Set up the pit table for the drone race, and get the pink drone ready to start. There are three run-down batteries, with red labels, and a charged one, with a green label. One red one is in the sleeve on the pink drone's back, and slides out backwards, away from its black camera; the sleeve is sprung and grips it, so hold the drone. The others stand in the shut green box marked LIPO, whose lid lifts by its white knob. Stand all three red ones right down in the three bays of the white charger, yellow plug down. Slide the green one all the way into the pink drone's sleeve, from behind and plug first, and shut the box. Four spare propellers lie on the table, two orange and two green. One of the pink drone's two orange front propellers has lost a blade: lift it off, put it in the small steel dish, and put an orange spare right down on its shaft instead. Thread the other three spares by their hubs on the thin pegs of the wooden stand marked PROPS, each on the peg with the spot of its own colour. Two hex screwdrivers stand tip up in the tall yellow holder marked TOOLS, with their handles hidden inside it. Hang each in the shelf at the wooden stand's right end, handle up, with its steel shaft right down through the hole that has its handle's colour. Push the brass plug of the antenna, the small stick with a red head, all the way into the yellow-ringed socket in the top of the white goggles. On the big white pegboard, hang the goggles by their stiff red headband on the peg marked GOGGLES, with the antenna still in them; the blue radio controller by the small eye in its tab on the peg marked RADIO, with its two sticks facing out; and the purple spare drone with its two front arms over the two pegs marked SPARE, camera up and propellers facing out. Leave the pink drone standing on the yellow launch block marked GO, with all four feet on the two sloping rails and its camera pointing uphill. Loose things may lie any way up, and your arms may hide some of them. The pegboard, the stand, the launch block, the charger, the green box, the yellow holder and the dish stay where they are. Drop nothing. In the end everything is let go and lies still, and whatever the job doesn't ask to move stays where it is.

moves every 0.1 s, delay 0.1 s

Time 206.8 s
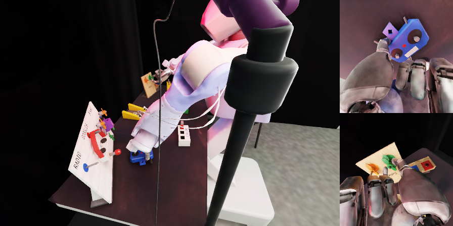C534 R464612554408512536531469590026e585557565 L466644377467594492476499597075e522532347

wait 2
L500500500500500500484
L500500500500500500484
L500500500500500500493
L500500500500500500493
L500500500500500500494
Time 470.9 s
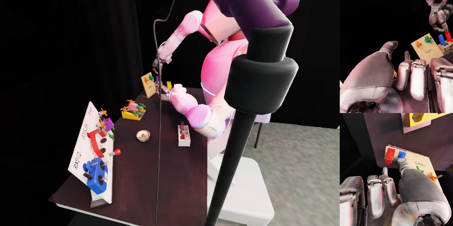C534 R475607578518597519557506418032e538509522 L480600487458450576485586549034e536591370

R500481500
R500496500
hold
hold
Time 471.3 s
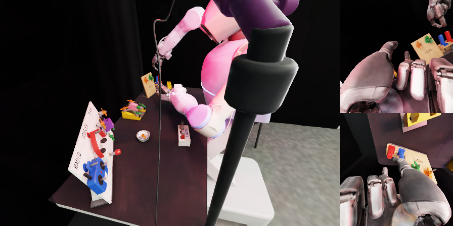C534 R475604578518597519557506418032e539506521 L480600487458450576485586549034e536591370

hold
hold
hold
hold
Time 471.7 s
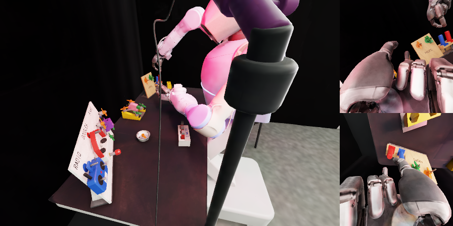C534 R475604578518596519557506418032e539506521 L480600487458450576485586549034e536591370

hold
hold
hold
hold
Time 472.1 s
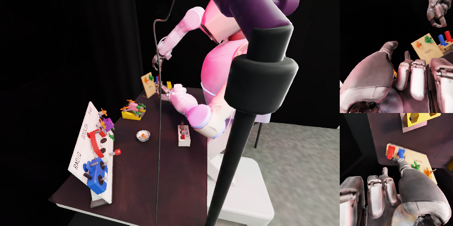C534 R475604578518596519557506418032e539506521 L480600487458450576485586549034e536591370

hold
hold
hold
hold
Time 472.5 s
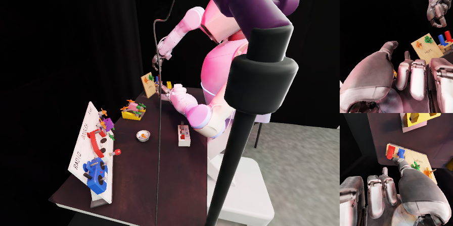C534 R475604578518596519557506418032e539506521 L480600487458450576485586549034e536591370

done
